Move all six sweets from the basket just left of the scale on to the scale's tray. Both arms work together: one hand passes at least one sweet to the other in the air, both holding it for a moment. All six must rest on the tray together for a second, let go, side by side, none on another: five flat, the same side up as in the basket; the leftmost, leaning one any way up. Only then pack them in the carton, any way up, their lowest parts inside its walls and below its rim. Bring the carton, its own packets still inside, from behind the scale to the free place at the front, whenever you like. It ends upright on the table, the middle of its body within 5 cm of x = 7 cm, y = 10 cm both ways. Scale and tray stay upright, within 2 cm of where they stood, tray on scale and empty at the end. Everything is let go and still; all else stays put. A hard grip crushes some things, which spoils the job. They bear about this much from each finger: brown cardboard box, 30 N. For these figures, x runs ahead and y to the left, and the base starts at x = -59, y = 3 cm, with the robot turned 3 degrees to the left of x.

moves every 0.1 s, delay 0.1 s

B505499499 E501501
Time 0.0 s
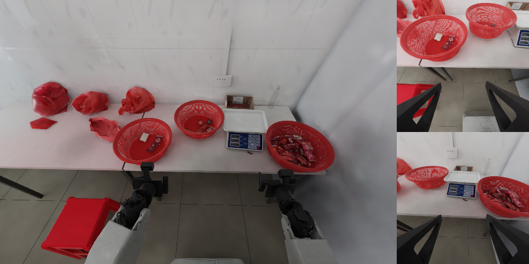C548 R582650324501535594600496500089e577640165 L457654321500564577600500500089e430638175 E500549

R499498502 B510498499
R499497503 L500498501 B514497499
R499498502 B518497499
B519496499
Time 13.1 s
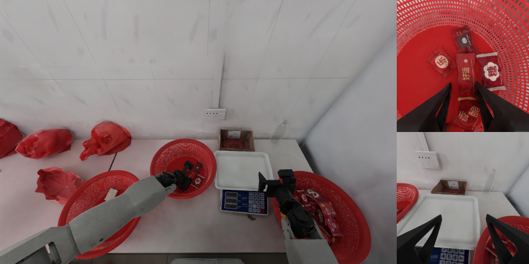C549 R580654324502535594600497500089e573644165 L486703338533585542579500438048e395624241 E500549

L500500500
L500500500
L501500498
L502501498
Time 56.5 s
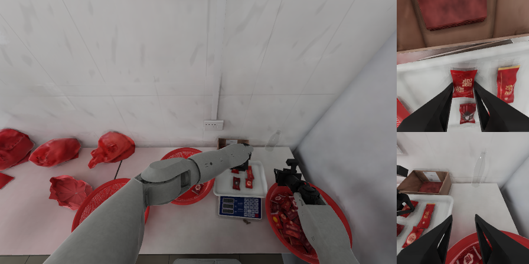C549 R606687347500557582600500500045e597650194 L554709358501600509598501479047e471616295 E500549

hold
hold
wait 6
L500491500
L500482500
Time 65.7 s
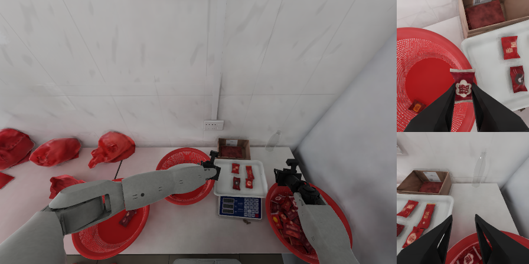C549 R606687347500557582600500500045e597650194 L518697350513590542595501469030e417621279 E500549

L534502515499496500500
L534504514498496501500
L527506511491497502500
L521505508484498503500
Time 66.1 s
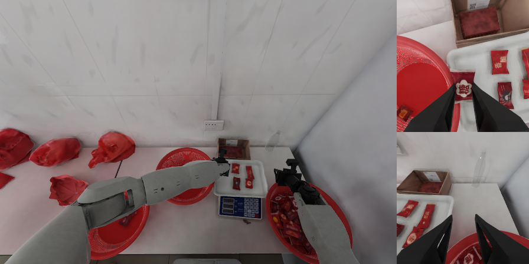C549 R606687347500557582600500500045e597650194 L530699354510591539597500475030e431624283 E500549

L515507510483498504500
L513508512485498505500
L509504509491499503500e522474530
L506501511496499502500e515480521
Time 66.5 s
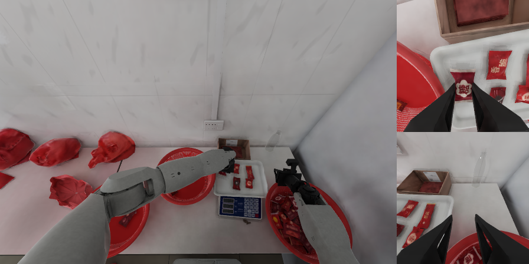C549 R606687347500557582600500500045e597650194 L535705354504599517598499478030e444621290 E500549

L505500513499499501500
L502504509
L502504503
L502506500e505496505
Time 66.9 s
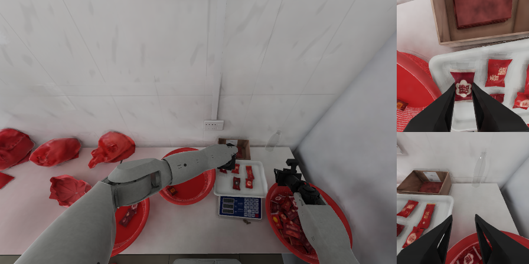C549 R606687347500557582600500500045e597650194 L536705358503599515598500480031e448617294 E500549

L502507501e505496505
L501505503
L501501507
L501501505
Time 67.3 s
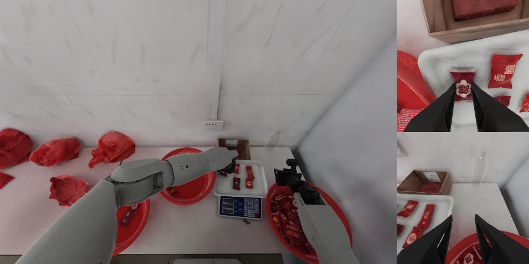C549 R606687347500557582600500500045e597650194 L536709356502599513598500478031e450616295 E500549

L501501503500500500525
L501499503500500500525
L501498502500500500515
L500498502
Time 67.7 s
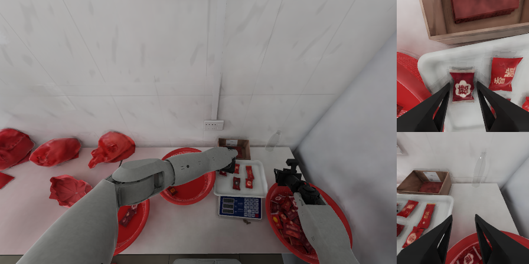C549 R606687347500557582600500500045e597650194 L536710357503599513598500479053e450616295 E500549

L500499502
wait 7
L500491500
L500481500
L497476500505503498516
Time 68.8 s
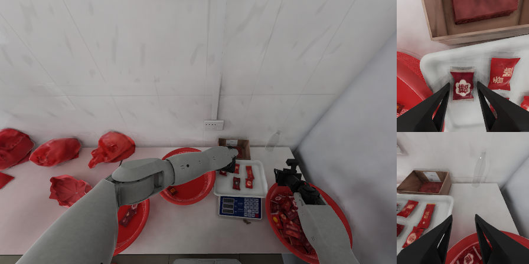C549 R606687347500557582600500500045e597650194 L537708357503599513598500479054e449616295 E500549

L491478501510505498516
L482487500513506497509
L480493498515507496500
L479495497516508496500
